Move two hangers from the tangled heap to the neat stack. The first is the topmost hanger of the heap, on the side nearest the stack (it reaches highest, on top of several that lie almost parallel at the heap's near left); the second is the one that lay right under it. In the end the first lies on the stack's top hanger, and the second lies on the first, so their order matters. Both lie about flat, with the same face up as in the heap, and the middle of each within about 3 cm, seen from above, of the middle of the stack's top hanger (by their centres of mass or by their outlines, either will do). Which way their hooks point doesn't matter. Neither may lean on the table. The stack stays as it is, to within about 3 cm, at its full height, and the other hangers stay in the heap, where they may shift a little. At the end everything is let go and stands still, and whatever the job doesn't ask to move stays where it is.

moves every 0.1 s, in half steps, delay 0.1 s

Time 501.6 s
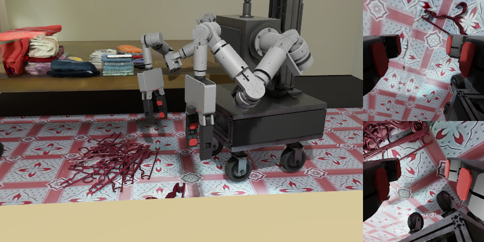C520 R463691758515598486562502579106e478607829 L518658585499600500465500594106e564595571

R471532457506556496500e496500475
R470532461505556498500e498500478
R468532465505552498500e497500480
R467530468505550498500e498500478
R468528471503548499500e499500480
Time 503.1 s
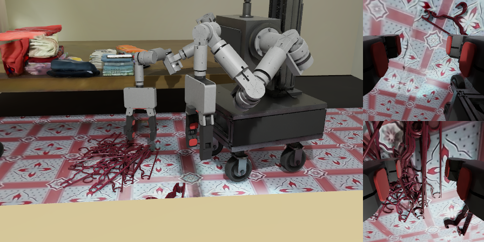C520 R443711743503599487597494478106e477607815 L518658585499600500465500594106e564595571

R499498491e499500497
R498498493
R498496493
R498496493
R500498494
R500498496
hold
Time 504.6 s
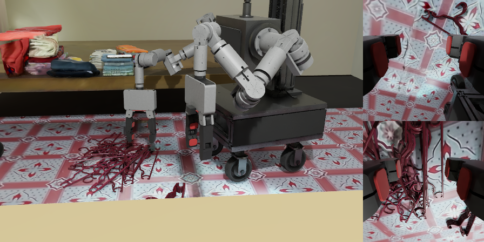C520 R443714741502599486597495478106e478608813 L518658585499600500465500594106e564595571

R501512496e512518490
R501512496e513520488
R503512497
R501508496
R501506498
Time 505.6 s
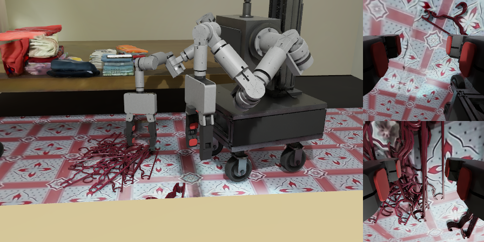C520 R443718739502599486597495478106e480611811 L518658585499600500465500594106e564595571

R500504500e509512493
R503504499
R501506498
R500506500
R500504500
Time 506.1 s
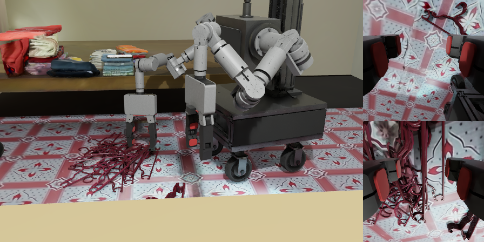C520 R444720739502599486597495478106e481613810 L518658585499600500465500594106e564595571

R500504500
R500504500
R501506498
R501506498
hold
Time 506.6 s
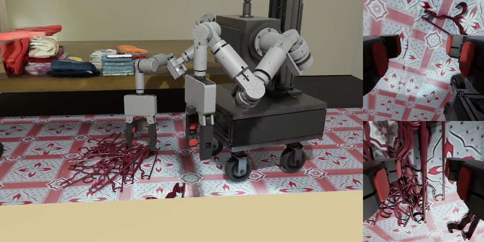C520 R444721739502599486597495478106e481613810 L518658585499600500465500594106e564595571

hold
Re506508496
Re506508496
hold
hold
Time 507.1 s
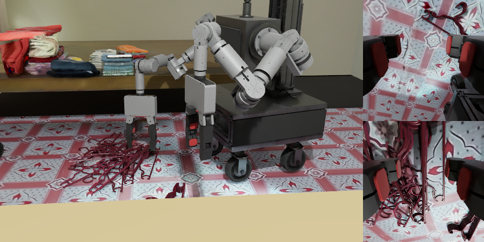C520 R444721739502599486597495478106e482614809 L518658585499600500465500594106e564595571

hold
R500502500500500500495
R499506502500500500495
R499508502500500500489
R500508500500500500495
R502506501500500500489
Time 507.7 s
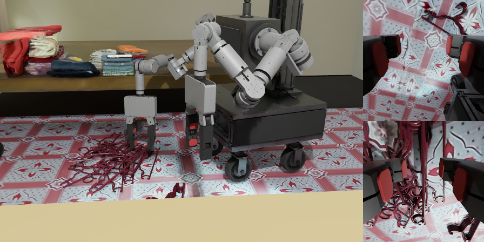C520 R444722739502599486597495478093e482614809 L518658585499600500465500594106e564595571

R502506501500500500489
R500514500500500500494
R499520497500500500489
R501522496500500500515
R501522496500500500489
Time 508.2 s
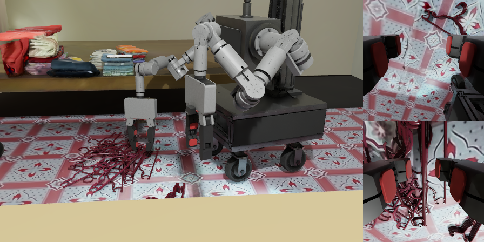C520 R444726739502599486597495478025e483615808 L518658585499600500465500594106e564595571

R501522496500500500515
R501520496500500500492
R501516498500500500506
R499514497500500500513
R501508498500500500489
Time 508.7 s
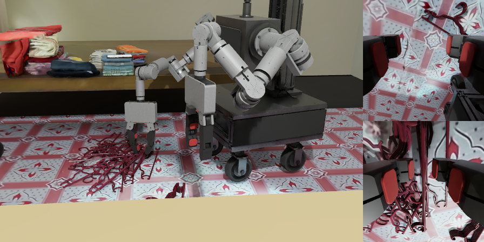C520 R444731738502599486597495478049e484616807 L518658585499600500465500594106e564595571

R501502498500500500489
R500500500500500500489
R500500500500498500489
R499500502500500500495
R500500500500500500494
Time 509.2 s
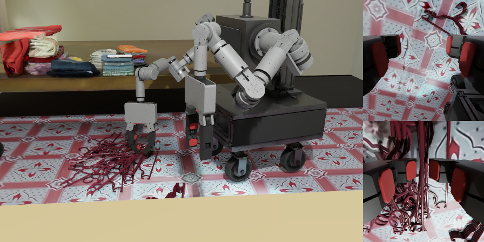C520 R444731738502599486598495478003e485616806 L518658585499600500465500594106e564595571

R500500500500500500496
hold
hold
R500488500500500500505
R500474500
R499460502
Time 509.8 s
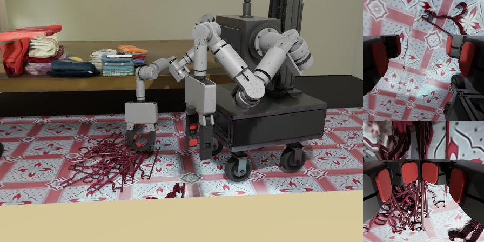C520 R445729737502599486598495479002e484616807 L518658585499600500465500594106e564595571

R500450500
R504446500
R509444499
R520442497
R530442494
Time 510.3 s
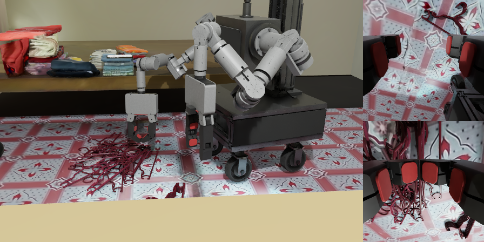C520 R447714737502599486598495479002e482613808 L518658585499600500465500594106e564595571

R518468498e505506498
R504494501e506508496
hold
hold
hold
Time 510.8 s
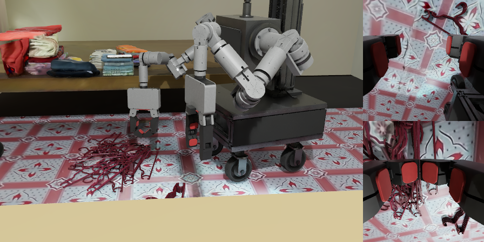C520 R449710736502599486598495479002e482614809 L518658585499600500465500594106e564595571

R494508504500500500540
R491516507500500500540
R491518507500500500540
R490516509500500500540
R491514507500500500540
R494508504500500500527
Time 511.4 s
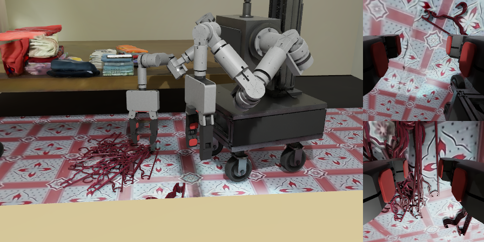C520 R447714738502599486598495479096e482614809 L518658585499600500465500594106e564595571

R497508503500500500513
R497510503
R494512504
R494510504
R497508503
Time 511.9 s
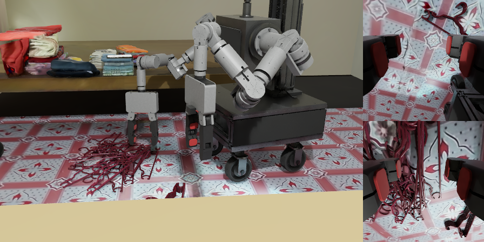C520 R446716739502599486598495479106e482615810 L518658585499600500465500594106e564595571

R497508503
R497508503
R495508502
R497506503
R497504501e506508496
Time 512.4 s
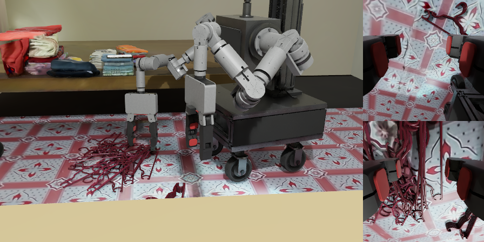C520 R445718739502599486598495479106e483615810 L518658585499600500465500594106e564595571

R500504500e507508494
R500504500
R501506498
R501506498
R500504500
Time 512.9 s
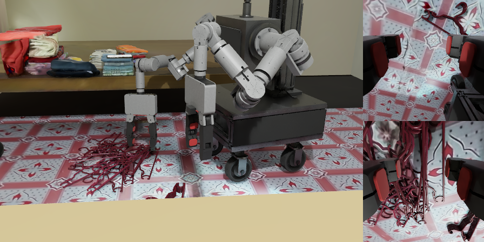C520 R444720741502599487597495478106e484616810 L518658585499600500465500594106e564595571

R500504500
R501504498
R501504498
R500506500
R500504500
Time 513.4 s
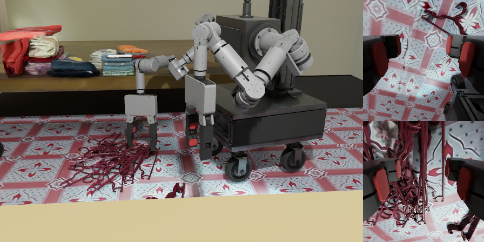C520 R444721740502599486597495478106e484616809 L518658585499600500465500594106e564595571

R501504498
R500504500
R500502500
hold
hold
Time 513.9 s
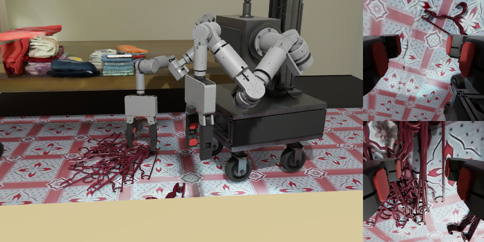C520 R444722740502599486597495478106e484617809 L518658585499600500465500594106e564595571

hold
R499506497500500500495
R499510497500500500495
R499510497500500500489
R500512496500500500495
R500512496500500500489
R501510498500500500489
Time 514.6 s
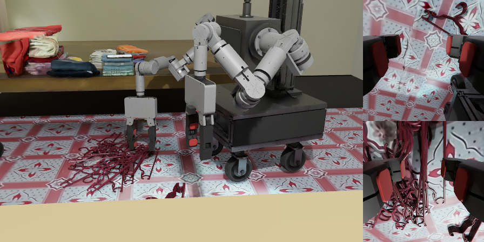C520 R444725740502599486597495478047e485617808 L518658585499600500465500594106e564595571

R501516498500500500495
R500522496500500500489
R500522496500500500517
R501522496500500500489
R501522496500500500514
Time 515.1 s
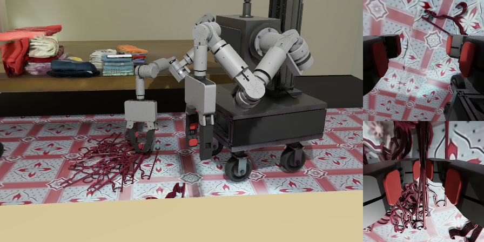C520 R444730739502599486597495478056e486618806 L518658585499600500465500594106e564595571

R501520496500500500492
R499516497500500500507
R499514497500500500511
R501506498500500500489
R503502499500500500489
